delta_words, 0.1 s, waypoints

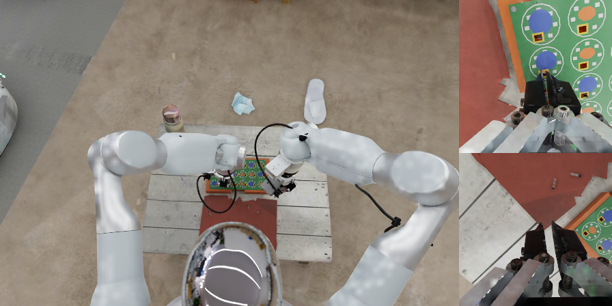R 137 1168 455, -13 98 -13, -69 0 72, 9. L -18 1261 536, 1 100 8, 21 -8 97, 4. Camera 1602, -1 89 46, 100 1 0

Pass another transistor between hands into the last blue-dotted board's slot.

R left 1 away 1 tipaway 0 close 1 L up 9 tipaway 0 open 10
